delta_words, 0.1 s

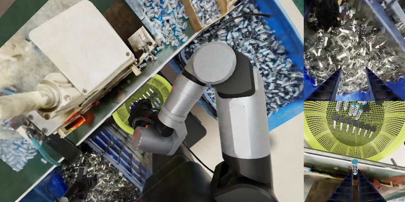R -79 693 -138, -26 95 17, -51 1 -86, 12. L -370 890 -611, -1 100 -7, 100 0 -4, 54. Camera 756, 0 99 -17, 100 0 0

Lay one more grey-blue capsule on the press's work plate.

R left 19 up 45 away 29 tipaway 3 cw 1 tipleft 6 close 12 L right 0 tipaway 0 open 2
